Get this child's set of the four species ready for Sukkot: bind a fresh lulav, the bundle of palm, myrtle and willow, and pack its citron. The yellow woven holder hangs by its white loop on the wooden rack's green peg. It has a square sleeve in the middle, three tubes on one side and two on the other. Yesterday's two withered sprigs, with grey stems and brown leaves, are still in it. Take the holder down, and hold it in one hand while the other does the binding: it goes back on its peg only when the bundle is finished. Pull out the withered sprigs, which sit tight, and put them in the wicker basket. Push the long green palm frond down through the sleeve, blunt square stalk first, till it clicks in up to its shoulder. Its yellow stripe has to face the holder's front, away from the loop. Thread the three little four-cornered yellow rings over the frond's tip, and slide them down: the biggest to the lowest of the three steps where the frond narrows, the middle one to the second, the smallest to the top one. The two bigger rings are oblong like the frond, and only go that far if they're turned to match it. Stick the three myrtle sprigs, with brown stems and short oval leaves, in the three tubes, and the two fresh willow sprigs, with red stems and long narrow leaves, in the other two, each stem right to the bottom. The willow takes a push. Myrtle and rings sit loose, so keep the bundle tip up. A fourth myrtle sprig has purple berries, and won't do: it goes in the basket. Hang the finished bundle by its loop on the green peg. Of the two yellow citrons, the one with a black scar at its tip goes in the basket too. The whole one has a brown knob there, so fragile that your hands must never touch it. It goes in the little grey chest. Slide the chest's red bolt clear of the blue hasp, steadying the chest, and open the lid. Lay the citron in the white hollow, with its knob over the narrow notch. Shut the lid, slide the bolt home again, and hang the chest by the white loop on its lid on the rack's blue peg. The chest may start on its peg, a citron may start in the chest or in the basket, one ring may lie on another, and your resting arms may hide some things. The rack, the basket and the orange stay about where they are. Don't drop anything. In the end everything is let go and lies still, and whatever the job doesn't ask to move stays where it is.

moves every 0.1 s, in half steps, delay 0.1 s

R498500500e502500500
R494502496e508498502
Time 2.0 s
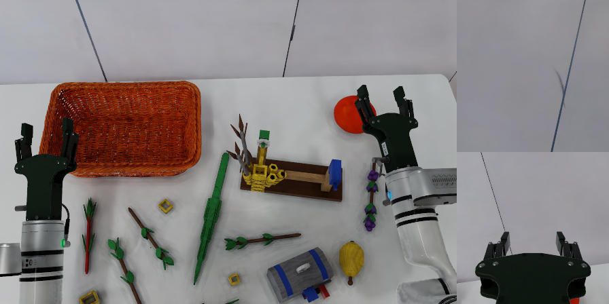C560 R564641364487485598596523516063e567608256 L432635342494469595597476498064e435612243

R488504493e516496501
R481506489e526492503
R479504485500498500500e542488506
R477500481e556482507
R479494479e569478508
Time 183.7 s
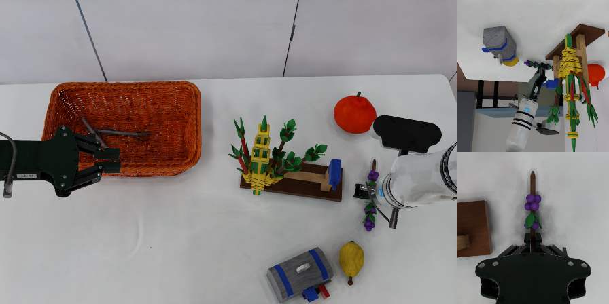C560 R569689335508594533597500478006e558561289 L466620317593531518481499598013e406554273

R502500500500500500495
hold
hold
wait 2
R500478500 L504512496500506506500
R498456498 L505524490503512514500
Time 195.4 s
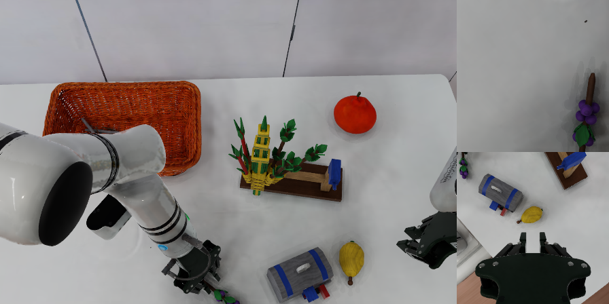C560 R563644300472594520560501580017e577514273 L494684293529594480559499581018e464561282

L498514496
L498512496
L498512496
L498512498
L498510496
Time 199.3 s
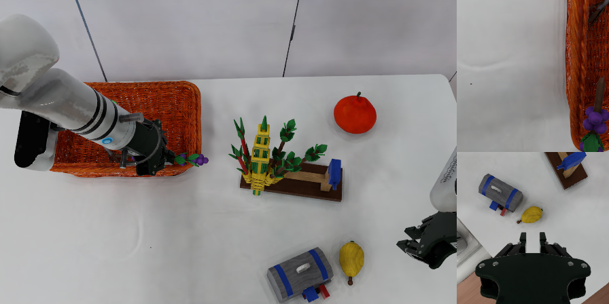C560 R563644300472594520560501580017e577514273 L476654339535591522502475597005e449539284

L485486551510474493495e500500500
L481488559512468493495
L481496559512462491495
L487504553512464491495
L486516543512462491495
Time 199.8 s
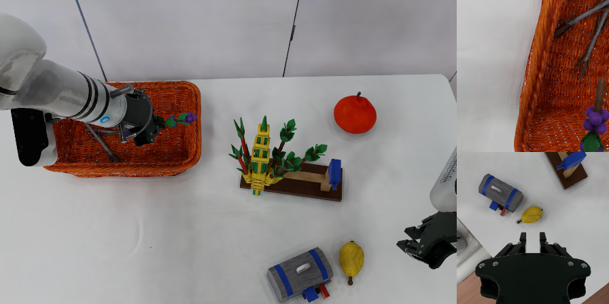C560 R563644300472594520560501580017e577514273 L471651354532586540474467591005e447541284

L488522537512462491495
L489532527510460491495
L485536525510460491495
L477542519507458490495
L457548520508458494495
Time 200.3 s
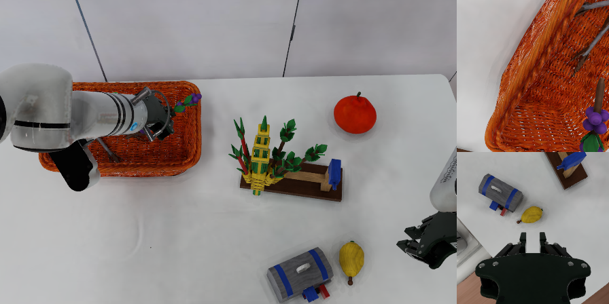C560 R563644300472594520560501580017e577514273 L474656362524578558444462574005e436551285

L469556518508462496495
L493556512508466494495
L500558504506478496495
L504554498502488498495
L504546498500492498495
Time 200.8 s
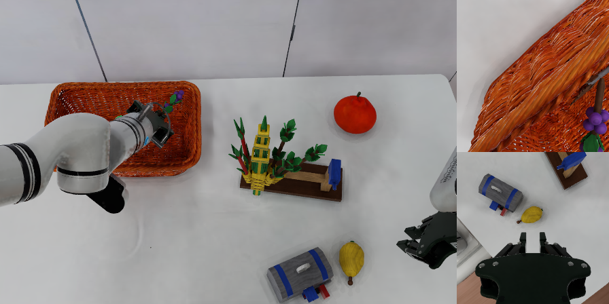C560 R563644300472594520560501580017e577514273 L468668367509572568424461552006e432573281

L506528498
L506524496
L502520500
L502522498
L504520496e507522490
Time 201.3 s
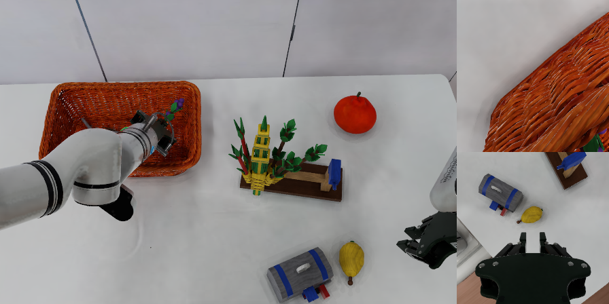C560 R563644300472594520560501580017e577514273 L468674368508572569422461549006e436579279

L502518496
L500518496
L502516498
L504512498
L502508498
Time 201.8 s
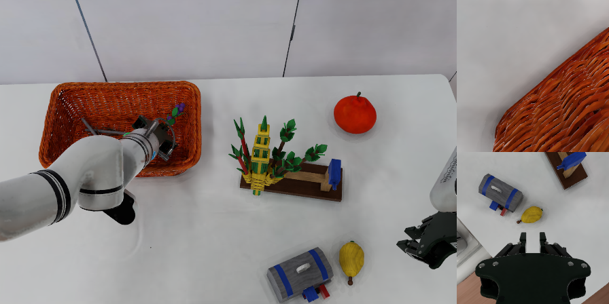C560 R563644300472594520560501580017e577514273 L468678368508572569422461550006e438583278

L502504498
hold
hold
R498502504504492498500 L500502498500498500514
R496504506508482496500 L500502498500498500512
R496508508510474493500 L499476490500500500510
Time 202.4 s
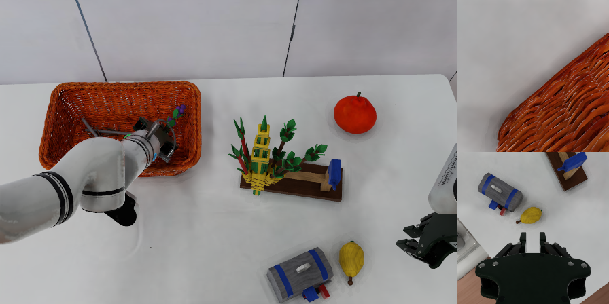C560 R563644300472594520556499583017e577514272 L468679367508572569422461549011e438582278

R499510510510470491500 L499450484
R501510512512468491500 L485428489
R499510510512468491500 L479422491
R502506504506482496500 L486446497
R502504506506484496500 L493450490500494498500
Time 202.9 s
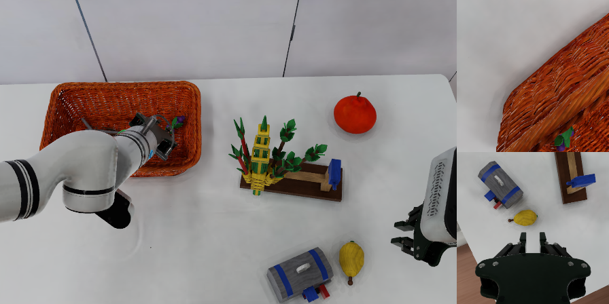C560 R562646302473594522533488594017e580516273 L470668362509573568423462551016e429575280

R498506506508478496500 L508444472496492494500
R498506506508478496500 L514438471496492494500e476466501
R502506506508478494500 L516460465494486494516e490484501
R500506508510474493500 L529484450487482489516
R500506506508478496500 L537492450487486489511
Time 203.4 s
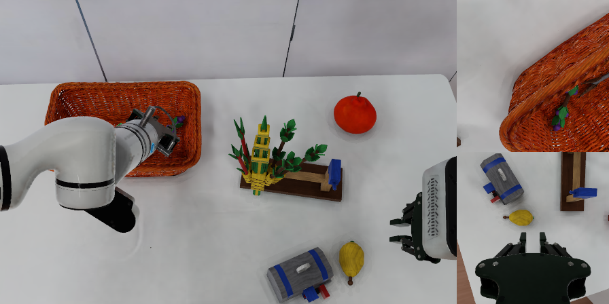C560 R561647304472593523511480597017e582517273 L473656354507576565416469545026e425567281

R502506506508478494500 L541494452487486489500
R500506508510474493500 L543502448487482487500
R500506506508478496500 L543502452489486489500
R502506506508480494500 L541504452487486491500
R498506506510474493500 L545504449485482489500
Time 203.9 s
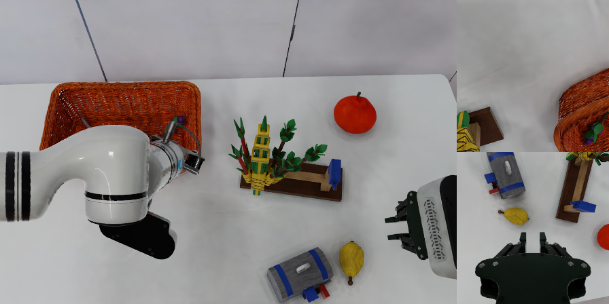C560 R561648306472593524489472595017e585519272 L482656342506582557408483535032e429568282

R500506504508478496500 L544504456487486489500
R504506506508478494500 L544504454487486489500
R500506508510474493500 L545502451485480489500
R498504506508480496500 L544502458487486491500
R502506504508478494500 L542504460487486491500e530520496
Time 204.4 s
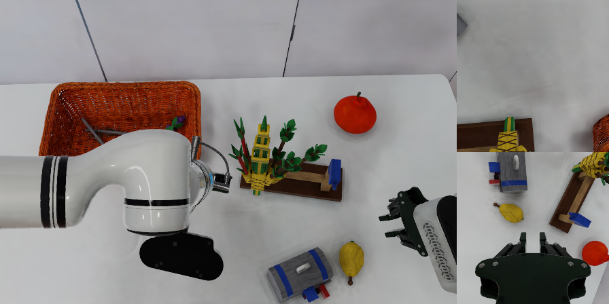C560 R560649307471592525467466588017e588521272 L493657330507588547403496522032e437570283

R500506508512472493500 L546506455483480489500e534522496
R500506506508480496500 L538508460485484491500
R504508504508480494500 L538504462488484493500
R500508506510470491500 L546504457483478491500
R500506504506480496500 L540504466487486491500
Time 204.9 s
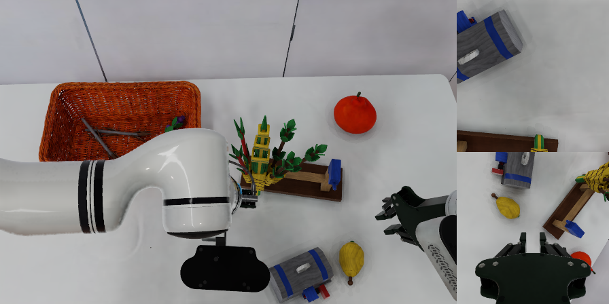C560 R559651309470592526447461575017e590523272 L503658320508592537400507506032e444573282

R498506506508478496500 L538504466488486493500
R496508506510470493500 L546504461483478491500
R502506504506480494500 L540502468488486493500
R498506504508478496500 L536504468486486493500
R494506506512468493500e512512497 L546504463481478489500
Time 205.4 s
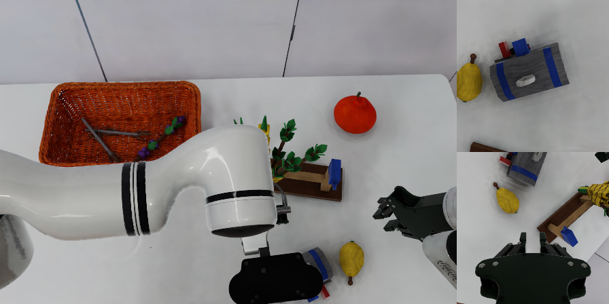C560 R559652310470592526432460562017e591525272 L513659312511595528401514492032e452575281

R498510506512466491500 L561506451479476487500
R502510508512466491500 L561508449479476489500
R498510508512468491500 L556508453479478489500e540490494
R496508506510472493500 L548508459483482491500e532486496
R496506504508478496500 L537504474488484493500
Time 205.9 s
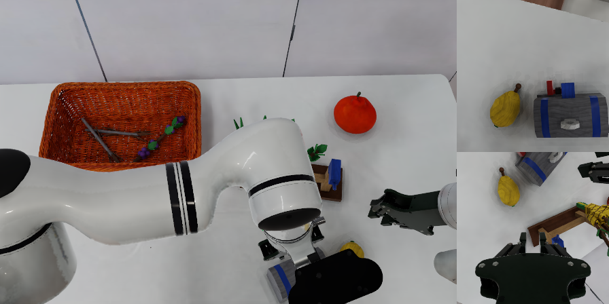C560 R558653312468591527415460534017e593528272 L526660301516598514407520469032e461575279

R498506504506480496500 L521516483494492496500
R496506504506482496500 L512524491496496498500
R498506504506484496500 L504526496
R498504502504488498500 L504520496e506492500
R500504502504490498500 L502518496e506488504
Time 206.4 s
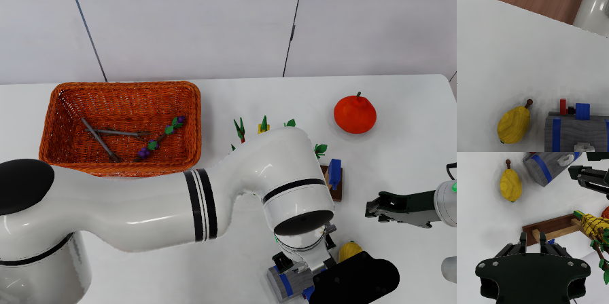C560 R557654314467591527409462516017e593529273 L531665297519598509410521461032e465576277

R498504502502492498500 L504508504500496498500
R498506504506482496500 L500502506
R496508508510470493500
R494508508510472493500
R494508506508476496500 Le504482506
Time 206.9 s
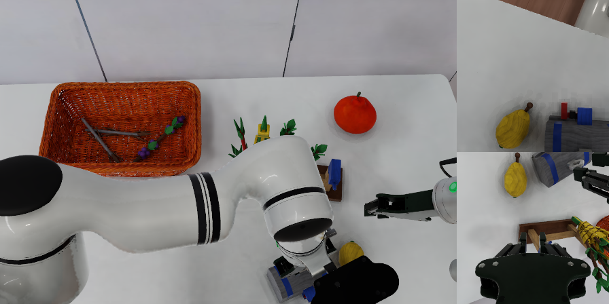C560 R557655315466590526406465498017e593531274 L532667297520598509411521460032e465575278

R496506502504488498500 Le504482506
L500496504
hold
hold
hold
